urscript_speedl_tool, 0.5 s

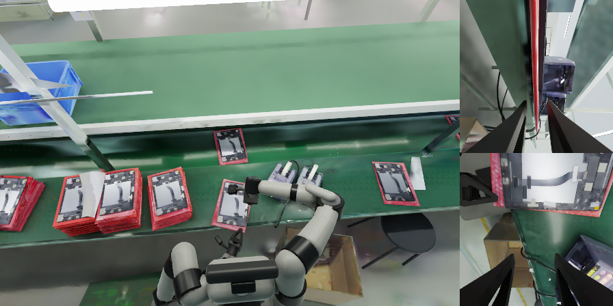R 84 1099 474, 0 100 1, 13 -1 99, 44. L 37 1299 379, 39 0 92, 0 -100 0, 22. Camera 1303, -1 83 56, 100 2 0

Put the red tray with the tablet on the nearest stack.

speedl(in_tool([0.000, 0.001, 0.000, -0.01, 0.00, 0.00]), a=5) # right
rq_move(127) # right
speedl(in_tool([-0.001, 0.000, 0.008, -0.01, -0.08, 0.00]), a=5) # left
rq_move(255) # left
